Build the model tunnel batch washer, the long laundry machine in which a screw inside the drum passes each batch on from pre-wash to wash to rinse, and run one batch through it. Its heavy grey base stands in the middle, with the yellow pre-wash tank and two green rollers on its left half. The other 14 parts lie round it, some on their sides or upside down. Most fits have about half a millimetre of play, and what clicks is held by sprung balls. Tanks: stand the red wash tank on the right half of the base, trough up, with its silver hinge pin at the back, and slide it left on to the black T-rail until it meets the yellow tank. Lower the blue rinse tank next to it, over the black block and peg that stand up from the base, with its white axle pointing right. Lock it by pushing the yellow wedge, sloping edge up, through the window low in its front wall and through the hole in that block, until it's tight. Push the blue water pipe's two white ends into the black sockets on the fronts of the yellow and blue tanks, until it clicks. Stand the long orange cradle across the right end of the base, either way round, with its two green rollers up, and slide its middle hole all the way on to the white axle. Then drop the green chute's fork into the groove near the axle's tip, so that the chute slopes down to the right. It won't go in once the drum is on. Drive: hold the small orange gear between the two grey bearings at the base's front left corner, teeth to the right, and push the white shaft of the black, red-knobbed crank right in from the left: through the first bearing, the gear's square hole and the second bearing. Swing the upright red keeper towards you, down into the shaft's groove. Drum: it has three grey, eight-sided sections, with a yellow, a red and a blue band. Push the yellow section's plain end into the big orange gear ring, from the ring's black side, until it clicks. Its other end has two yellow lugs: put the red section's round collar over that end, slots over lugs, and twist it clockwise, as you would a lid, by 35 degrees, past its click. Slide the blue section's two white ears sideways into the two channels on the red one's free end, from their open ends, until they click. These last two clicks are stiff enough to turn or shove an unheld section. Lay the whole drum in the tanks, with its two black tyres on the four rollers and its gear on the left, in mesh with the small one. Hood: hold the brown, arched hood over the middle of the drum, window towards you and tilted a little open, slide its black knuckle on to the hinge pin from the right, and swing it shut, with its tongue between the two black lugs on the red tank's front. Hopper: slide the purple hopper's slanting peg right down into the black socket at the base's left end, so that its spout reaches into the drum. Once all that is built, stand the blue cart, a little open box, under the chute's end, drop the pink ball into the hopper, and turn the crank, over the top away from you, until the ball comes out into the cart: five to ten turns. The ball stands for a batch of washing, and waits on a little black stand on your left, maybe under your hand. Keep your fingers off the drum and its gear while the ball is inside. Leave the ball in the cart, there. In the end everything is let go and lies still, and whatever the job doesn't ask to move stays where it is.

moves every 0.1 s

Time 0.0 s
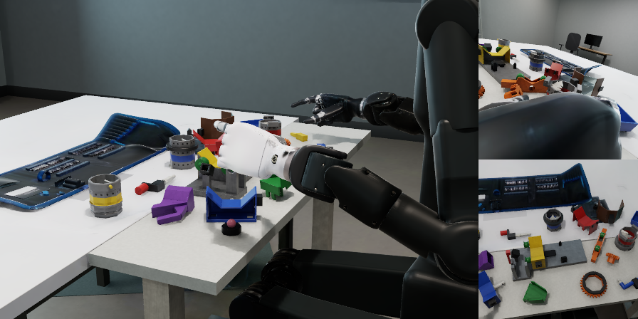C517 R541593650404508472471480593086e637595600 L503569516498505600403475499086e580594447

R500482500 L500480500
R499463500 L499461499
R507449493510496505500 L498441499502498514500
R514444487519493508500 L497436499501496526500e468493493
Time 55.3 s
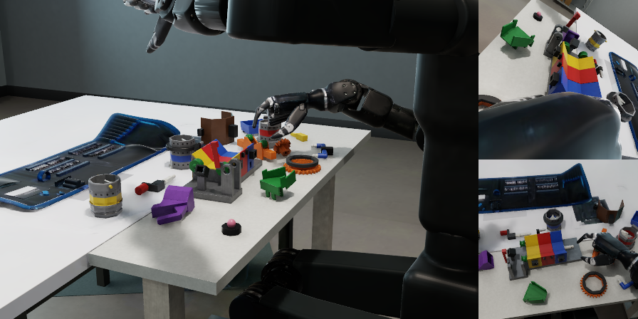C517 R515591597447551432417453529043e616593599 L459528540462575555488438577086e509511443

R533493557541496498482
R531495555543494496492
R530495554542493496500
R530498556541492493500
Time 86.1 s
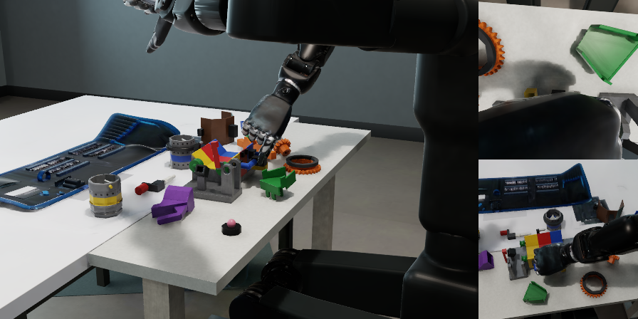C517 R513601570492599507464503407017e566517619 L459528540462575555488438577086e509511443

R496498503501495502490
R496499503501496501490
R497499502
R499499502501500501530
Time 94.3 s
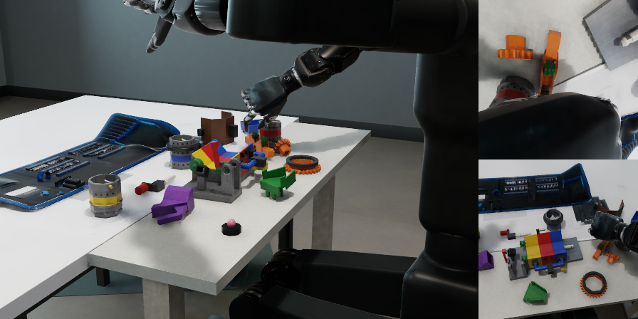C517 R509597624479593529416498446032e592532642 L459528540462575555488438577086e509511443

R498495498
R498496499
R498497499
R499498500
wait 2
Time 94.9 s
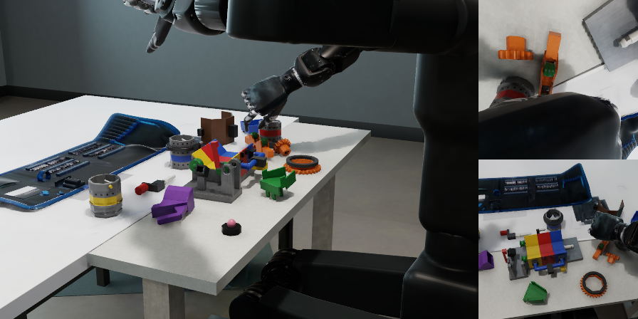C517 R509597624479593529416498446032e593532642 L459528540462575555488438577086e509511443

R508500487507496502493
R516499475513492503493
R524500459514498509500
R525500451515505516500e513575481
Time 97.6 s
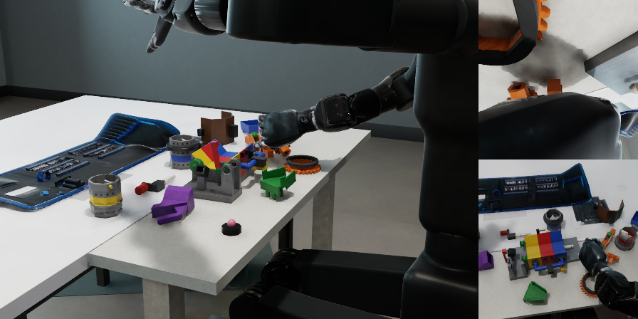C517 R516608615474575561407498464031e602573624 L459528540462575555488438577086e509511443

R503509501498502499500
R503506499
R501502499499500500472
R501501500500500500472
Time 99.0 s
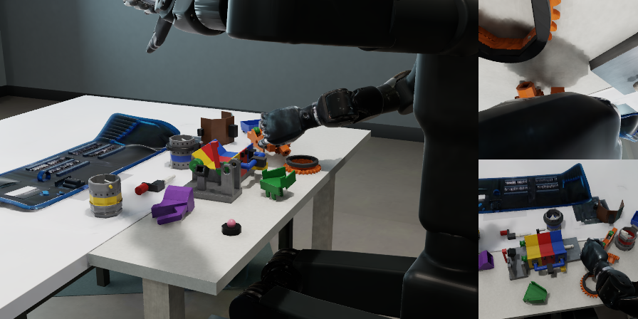C517 R518604615478577560406500466015e604574624 L459528540462575555488438577086e509511443

R497437504e488481512
R495440500503491505490e498482516
R496450496504484507490
R501480495506475504490
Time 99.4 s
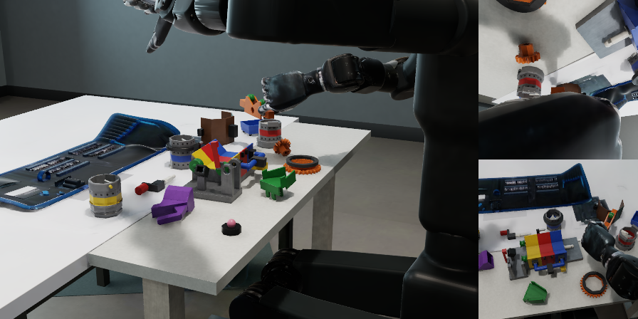C517 R517585613467575558411496455015e603567629 L459528540462575555488438577086e509511443

R503503496507468502490
R506519497506466498490
R505525499504467496490
R501534497501473494490
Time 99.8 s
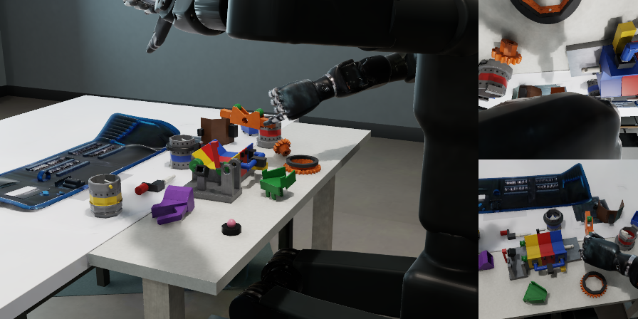C517 R517591605439572534450498414015e612559640 L459528540462575555488438577086e509511443

R497539494498478492490
R495537491498488495490
R494532491
R496518491e493508493
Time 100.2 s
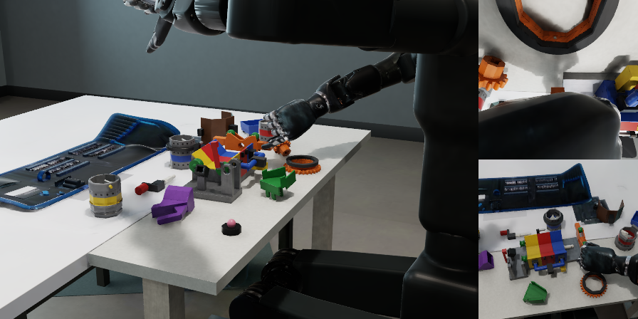C517 R516604603439575524463500407015e610559639 L459528540462575555488438577086e509511443

R499507493e495501497
hold
R497497501
R497497501
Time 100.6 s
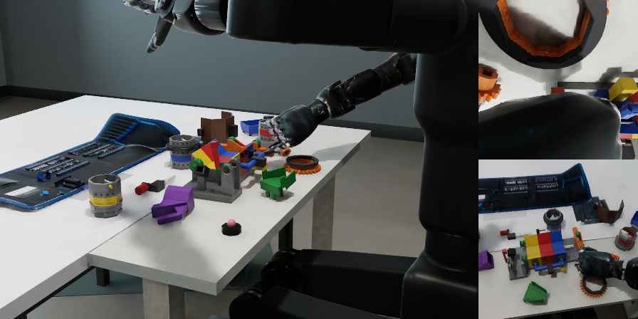C517 R517606601440576523464500407015e610560638 L459528540462575555488438577086e509511443

R498498501
R499498500
hold
hold
R499503499500502500490
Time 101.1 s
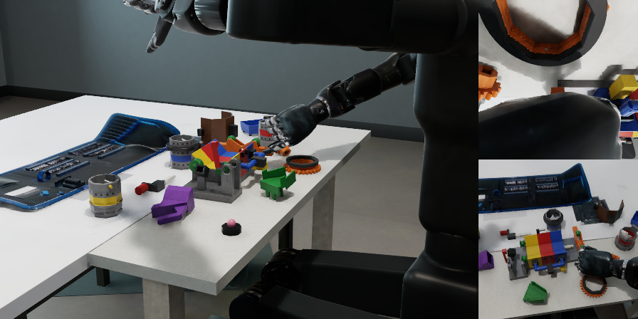C517 R516606601439576523464499407015e610560638 L459528540462575555488438577086e509511443

R498506498500503501490
R499506496
R500505496
R500504497
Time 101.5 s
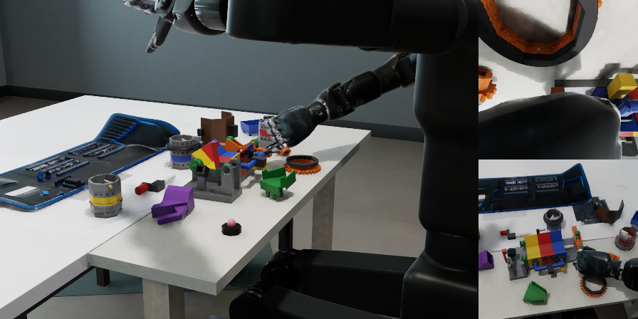C517 R515606601439575524462498408015e609561637 L459528540462575555488438577086e509511443

R499502497
R499500495
R499500495
R499500495
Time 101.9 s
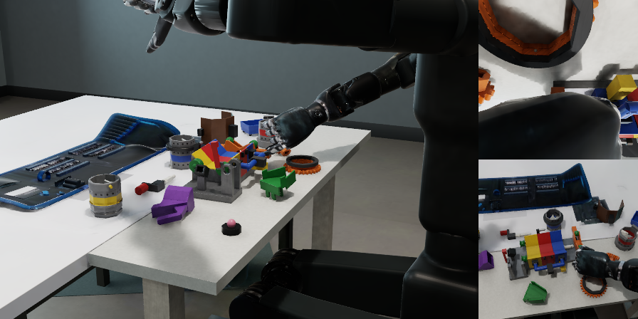C517 R515607600439575525461499408015e609562637 L459528540462575555488438577086e509511443

R499500494501499500490
R498500492
R499501494
R500501496
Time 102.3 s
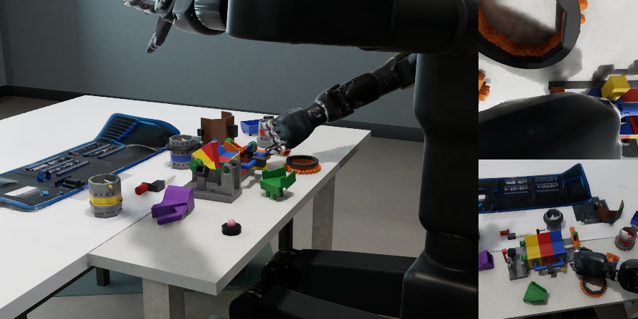C517 R514607599439575525461499408015e608562636 L459528540462575555488438577086e509511443

R501501498
R501501498
R501501498
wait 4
R499500497
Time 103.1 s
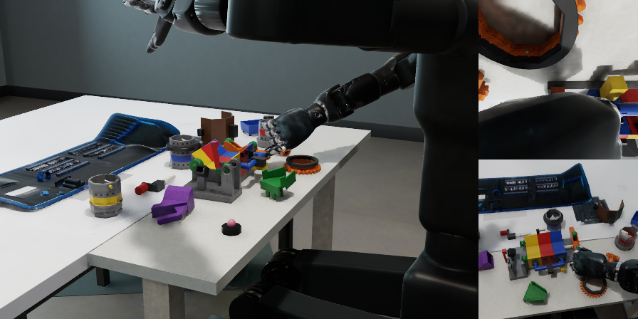C517 R514607598439575525461499408015e608562636 L459528540462575555488438577086e509511443

R498500494499500499490
R498500494
R498500492
R497501490
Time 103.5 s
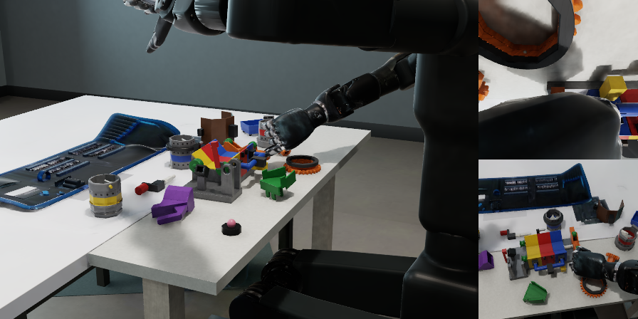C517 R514607598440575526460500408015e607562636 L459528540462575555488438577086e509511443

R497500491
R498500491
R499500492
R498500492
R498500492
R498500492
R499500492
R499500492
R498500492
R498500492
R498500492
R499500492
R499500491
R500499500498499499490
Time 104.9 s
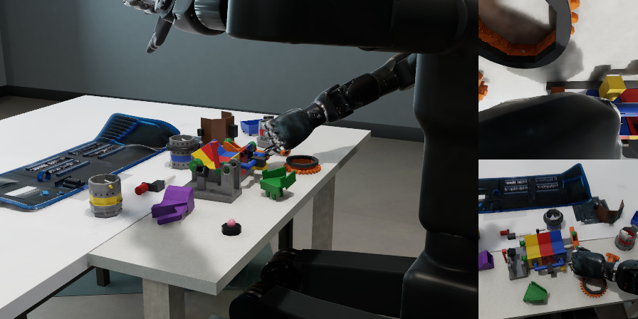C517 R514607598440575526460500409015e607562635 L459528540462575555488438577086e509511443

R503499510
R502499509
R501500506
R499500501
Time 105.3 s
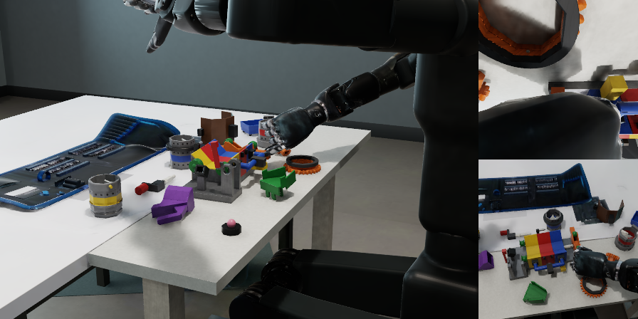C517 R514607598440576524461499408015e607562636 L459528540462575555488438577086e509511443

hold
R499500500
hold
R499500499
R501501502500497499490
R502501504500494499490e498489507
R500500504500497499490
R499500504
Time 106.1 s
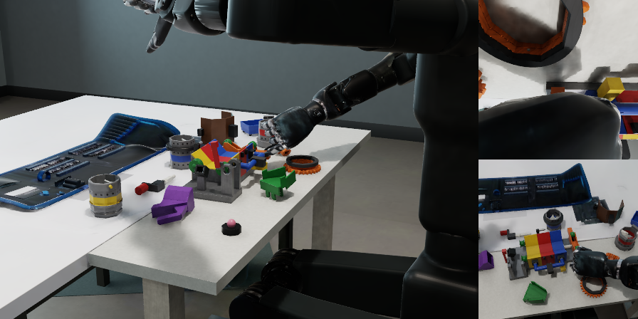C517 R514607598439577521466499406015e606560637 L459528540462575555488438577086e509511443

R498499501499503500490
R498501499499506500490
R498502497499507500490
R497500495499507501490
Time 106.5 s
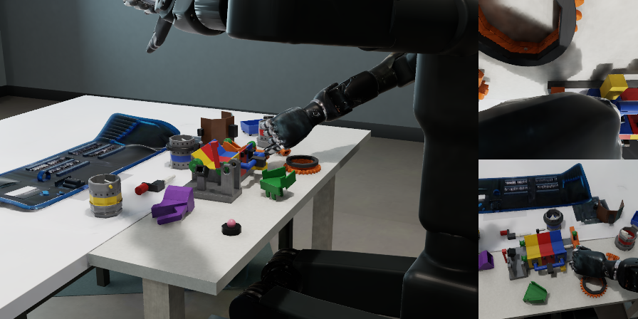C517 R513607598441576526459499409015e606561636 L459528540462575555488438577086e509511443

R499501495499504501490
R501501495
R502500498499497499490
R502499501500494499490
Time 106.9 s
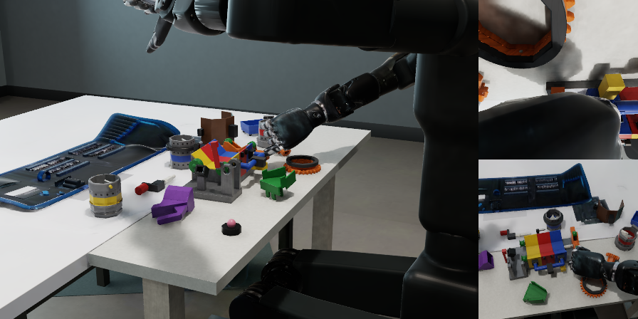C517 R514607597440576525459498409015e606562636 L459528540462575555488438577086e509511443

R501499503500493499490
R500499507500494499490
R499500504500497500490
R498500502
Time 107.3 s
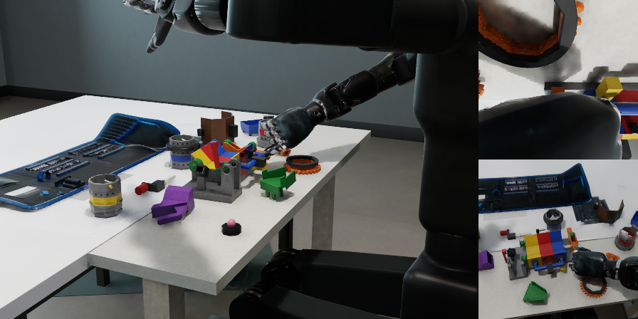C517 R514607597439577521466498406015e606560637 L459528540462575555488438577086e509511443

R498500498500503500490
R498500497500506500490
R499501497499504500490
R499499498
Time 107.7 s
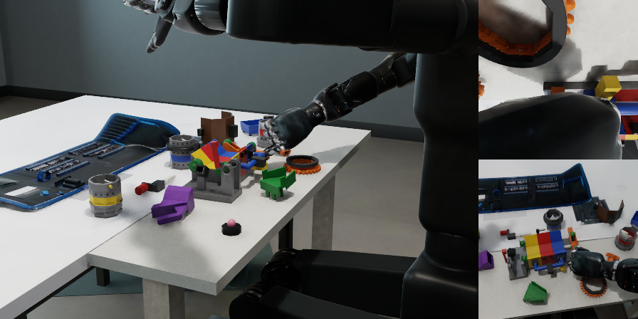C517 R513607597440577524461499408015e606561636 L459528540462575555488438577086e509511443

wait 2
R498500499
R497500498499500499490
R497500497
R498500497
R498500498
